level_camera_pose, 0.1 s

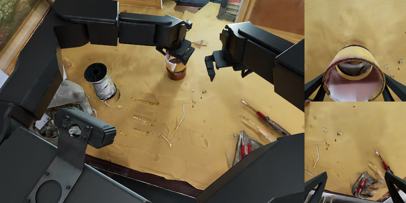R 181 608 404, 1 100 -9, 100 -1 8, 99. L 19 661 537, 6 100 7, 82 0 -58, 83. Base. Camera 759, -10 88 47, 99 11 0
R545652351501600491600499508099 L505665384506600507582500442083 B500500500

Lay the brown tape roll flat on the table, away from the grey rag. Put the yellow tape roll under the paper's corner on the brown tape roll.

R545652351501600491600499508100 L505667384505600507582500442071
